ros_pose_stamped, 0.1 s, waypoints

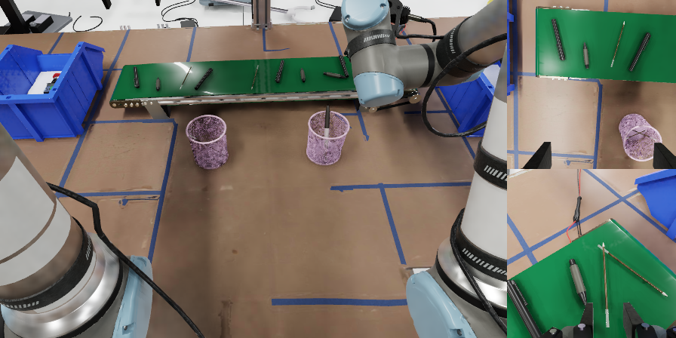R 600 -280 102, 51 -38 -77, -59 -81 0, 29. L 520 250 316, 0 0 -100, 6 -100 0, 89. Camera -123 23 614, 63 1 -78, -1 -100 -3
right_pose: {position: {x: 0.6004, y: -0.2801, z: 0.1018}, orientation: {x: 0.894, y: -0.292, z: 0.322, w: 0.107}}
right_gripper: {position: 0.0292}
left_pose: {position: {x: 0.5203, y: 0.2503, z: 0.3162}, orientation: {x: -1.000, y: -0.029, z: -0.001, w: 0.001}}
left_gripper: {position: 0.0886}

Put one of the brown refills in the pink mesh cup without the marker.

right_pose: {position: {x: 0.6054, y: -0.2838, z: 0.0962}, orientation: {x: 0.893, y: -0.295, z: 0.323, w: 0.107}}
right_gripper: {position: 0.0144}
